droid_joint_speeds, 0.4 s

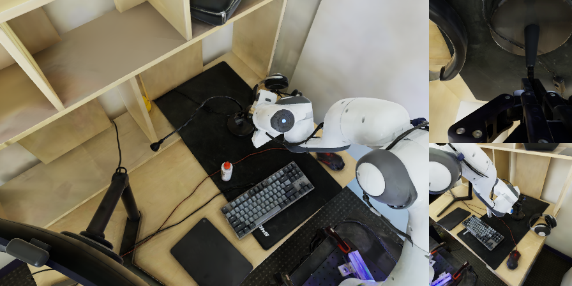R joints -28 39 9 -101 -88 177 71, 738 -172 118, 61 -20 -77, 17 98 -12, 8. Camera 327 341 1101, 34 -30 -89, -65 -76 1

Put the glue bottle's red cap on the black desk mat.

[0.00, 0.01, 0.00, 0.01, -0.01, 0.01, 0.01, 0.48]
